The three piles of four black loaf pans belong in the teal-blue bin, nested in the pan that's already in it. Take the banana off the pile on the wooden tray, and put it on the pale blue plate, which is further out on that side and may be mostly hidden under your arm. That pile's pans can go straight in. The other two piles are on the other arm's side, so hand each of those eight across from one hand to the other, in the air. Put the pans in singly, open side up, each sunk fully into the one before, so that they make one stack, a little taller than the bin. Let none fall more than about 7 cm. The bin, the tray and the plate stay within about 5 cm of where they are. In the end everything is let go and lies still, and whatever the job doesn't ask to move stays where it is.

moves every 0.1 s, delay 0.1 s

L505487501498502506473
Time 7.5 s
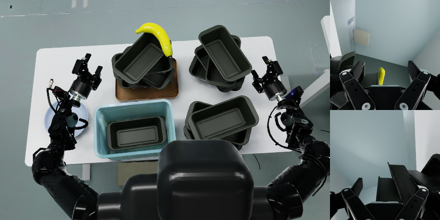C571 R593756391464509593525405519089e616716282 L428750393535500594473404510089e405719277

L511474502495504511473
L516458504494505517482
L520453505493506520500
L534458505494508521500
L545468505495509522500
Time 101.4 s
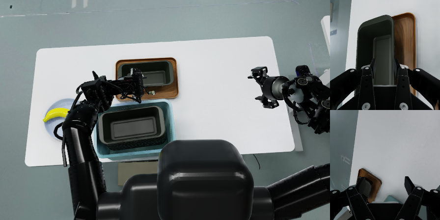C571 R577734353479589541463454581080e617655274 L475784383543578546508547412038e436692307

L507528500498501499487
L504514501500500500466
L504506498500500500472
L501500500500500500485
L500500500500500500492
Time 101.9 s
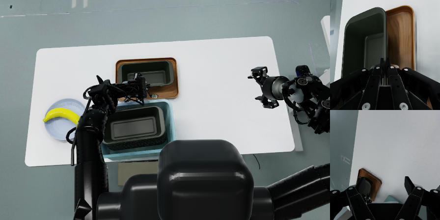C571 R577734353479589541463454581080e617655274 L477793383544578545508546412008e440703306

L500485500500500500492
L500470499499500499492
L497447499498500495492
L495435497496499492492
L493430494495499490492
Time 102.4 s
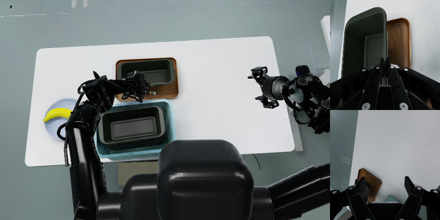C571 R577734353479589541463454581080e617655274 L478781380548578540509541409008e435691306

L493430491495499489492
L491435481497500492492
L490439473499500495492
L489448461501502500492
L487454455504503503492e467457457
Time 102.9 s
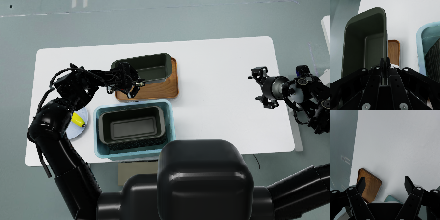C571 R577734353479589541463454581080e617655274 L474749366557575533511533406008e420668294

L488462449506503506492e468463452
L488467447507503508492
L491473443504503507492
L492476442502501506492
L495485443495497502492
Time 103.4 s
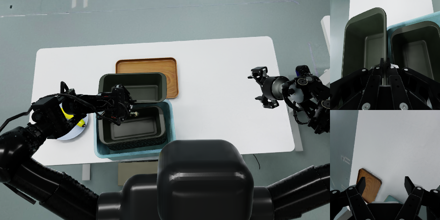C571 R577734353479589541463454581080e617655274 L468738336547582534502537407008e407654273

L499492444489494499492
L500500453485492497492
L502503462485492495492
L501502482492495497492
L501499495498498499492
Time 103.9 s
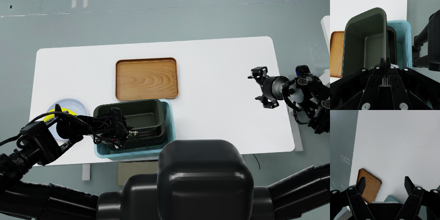C571 R577734353479589541463454581080e617655274 L467738316546586521513517402008e401654260

L500498501
L501498501
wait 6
L500515501501500499492
L500530501502500499492
L498533496
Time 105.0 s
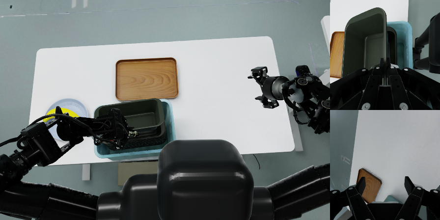C571 R577734353479589541463454581080e617655274 L468741317547585524515519403008e401655261

L499526495
L499514497499500500538
L499506497499500501538
L499502498499500501530
L500501498499500500511
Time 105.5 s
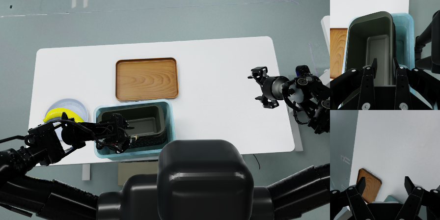C571 R577734353479589541463454581080e617655274 L467749316547585523515518403039e401656265

L499488499
L499476499
L487473509502495498493
L475477516502490497493
L458485525502483496537
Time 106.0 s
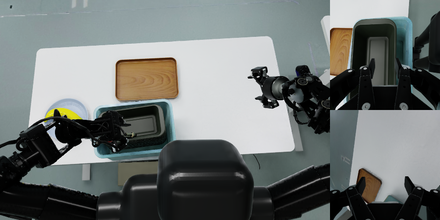C571 R577734353479589541463454581080e617655274 L464741317547585524519517403041e399657258

L447490531502480494540
L442495532502478493529
L441498531502477493510
L451499525501481494500
L460500520500485496500
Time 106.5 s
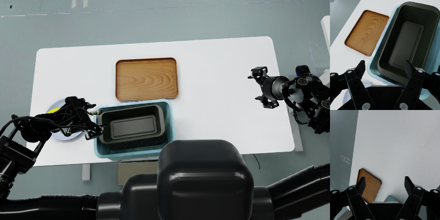C571 R577734353479589541463454581080e617655274 L436738331543580543552517416079e391669246

L479501509500493498500
L493503501
L500502498
L500502498
L500502499
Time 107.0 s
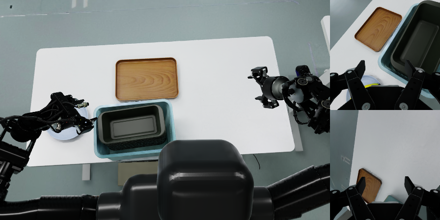C571 R577734353479589541463454581080e617655274 L429737335541578547560516422079e391670245

L500502499
hold
hold
hold
hold
hold
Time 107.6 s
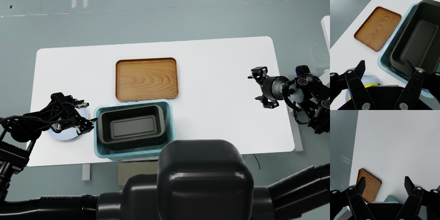C571 R577734353479589541463454581080e617655274 L429738334541578547560516422079e391670245

hold
hold
hold
hold
hold
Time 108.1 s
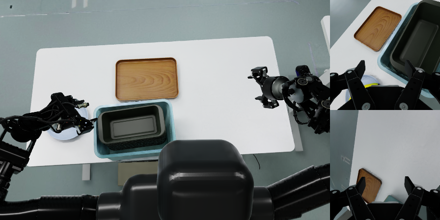C571 R577734353479589541463454581080e617655274 L429738334541578547560516422079e391670245

hold
hold
hold
hold
hold
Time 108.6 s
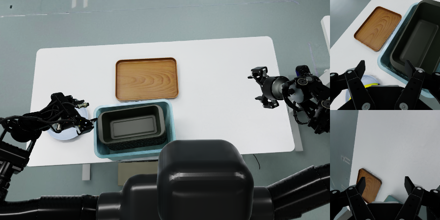C571 R577734353479589541463454581080e617655274 L429738334541578547560516422079e391670245

done
